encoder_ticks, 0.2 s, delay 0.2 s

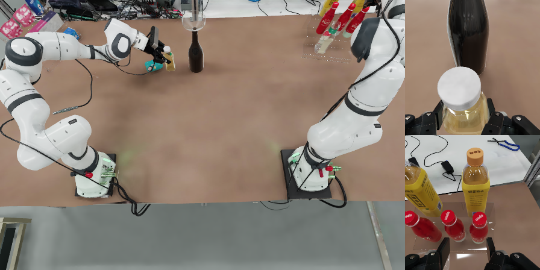R joints 6 17 -36 -107 42 149 -47, 673 -849 334, 57 -9 -82, -17 -99 0, 56. L joints 37 68 -63 -110 24 156 68, 596 166 98, 1 -73 -69, -100 -2 1, 58. Camera -304 -4 1158, 37 -1 -93, -3 -100 -1
2115,2236,1638,835,2528,3745,1513,56,2467,2817,1326,793,2318,3828,2821,58

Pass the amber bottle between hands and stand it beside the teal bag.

2090,2277,1639,890,2543,3725,1515,56,2463,2828,1332,798,2314,3834,2840,18
